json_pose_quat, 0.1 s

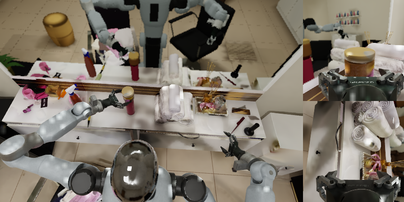R 300 -466 153, 75 30 -59, 62 1 79, 102. L 532 128 218, 56 -80 -19, -82 -57 -1, 102. Camera -103 -40 1176, 53 1 -85, 6 -100 2
{"right": {"position": [0.300, -0.466, 0.153], "rotation": [0.209, 0.577, 0.681, 0.400], "gripper": 0.102}, "left": {"position": [0.532, 0.128, 0.218], "rotation": [0.291, 0.683, -0.360, 0.565], "gripper": 0.102}}

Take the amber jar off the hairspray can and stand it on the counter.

{"right": {"position": [0.301, -0.462, 0.155], "rotation": [0.295, 0.407, 0.791, 0.348]}, "left": {"position": [0.536, 0.124, 0.214], "rotation": [0.291, 0.687, -0.356, 0.563], "gripper": 0.062}}
